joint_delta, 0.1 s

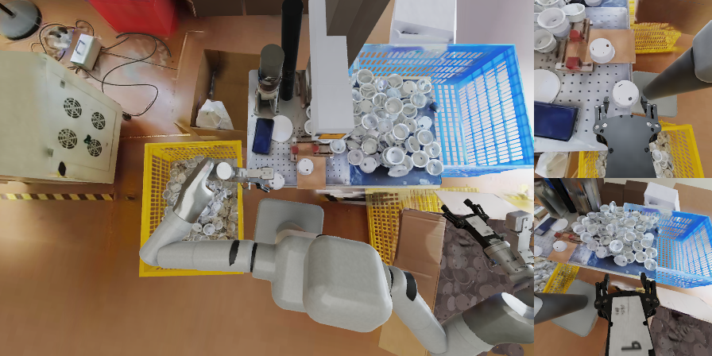R joints -64 48 105 -123 48 60 69, 263 -425 255, 76 31 -57, 40 -91 4, 70. L joints 39 74 -31 -128 -36 25 -64, 270 187 48, 12 -71 -70, -99 -17 0, 70. Camera 155 177 947, 13 3 -99, 18 -98 0

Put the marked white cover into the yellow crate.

L499506509498496499511500
